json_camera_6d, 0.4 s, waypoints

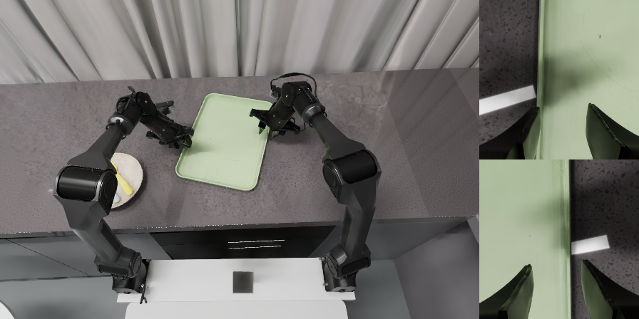R 92 -92 935, -24 36 90, 93 34 12, 37. L -180 -48 911, 37 40 84, 92 -2 -39, 37. Camera 798, -1 -54 -84
{"right": {"position": [0.092, -0.092, 0.935], "rotation": [0.265, -0.871, 0.413, 0.934, 0.338, 0.115], "gripper": 0.037}, "left": {"position": [-0.180, -0.048, 0.911], "rotation": [0.136, -0.917, 0.375, 0.919, -0.024, -0.393], "gripper": 0.037}}

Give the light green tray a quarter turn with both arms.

{"right": {"position": [0.084, -0.100, 0.931], "rotation": [0.292, -0.869, 0.400, 0.912, 0.378, 0.157], "gripper": 0.037}, "left": {"position": [-0.184, -0.057, 0.915], "rotation": [0.135, -0.927, 0.349, 0.916, -0.017, -0.400], "gripper": 0.038}}
